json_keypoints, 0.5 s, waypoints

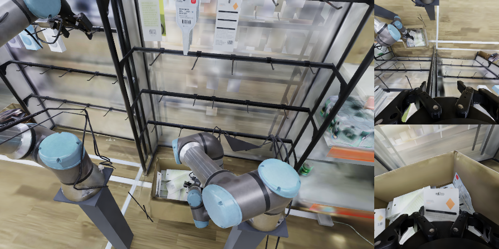R 348 -67 207, 66 6 -75, -16 -96 -21, 84. L 370 395 1145, 48 1 -88, -1 100 1, 87. Camera -346 -122 1453, 71 11 -70, 15 -99 0
{"right": {"points": [269.1, -74.1, 297.3, 356.4, -17.3, 218.2, 340.0, -117.4, 196.4]}, "left": {"points": [312.4, 393.8, 1250.3, 369.1, 448.9, 1145.3, 370.0, 341.9, 1144.2]}}

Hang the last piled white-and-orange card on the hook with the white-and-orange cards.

{"right": {"points": [284.7, -82.4, 421.3, 380.9, -32.9, 351.4, 368.9, -123.6, 333.0]}, "left": {"points": [312.4, 393.8, 1250.3, 369.1, 448.9, 1145.3, 370.1, 341.8, 1144.2]}}
